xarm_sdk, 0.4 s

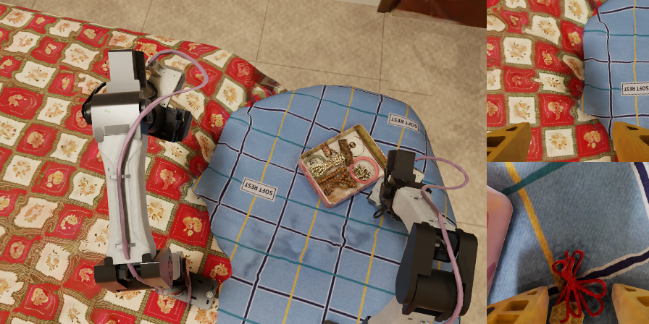R 366 -218 23, 29 -18 -94, -34 -94 8, 46. L 271 311 322, 48 -2 -88, -2 -100 1, 58. Camera -68 33 1070, 37 13 -92, 32 -95 0
right.set_servo_cartesian([366.0, -218.4, 23.1, 175.4, -19.4, -18.2])
right.set_gripper_position(416)
left.set_servo_cartesian([270.7, 311.2, 322.3, 179.5, -28.7, -0.7])
left.set_gripper_position(523)

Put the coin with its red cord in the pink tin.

right.set_servo_cartesian([366.3, -219.0, 14.2, 175.5, -19.0, -18.3])
right.set_gripper_position(322)
left.set_servo_cartesian([271.0, 311.3, 322.2, 179.5, -28.7, -0.7])
left.set_gripper_position(519)
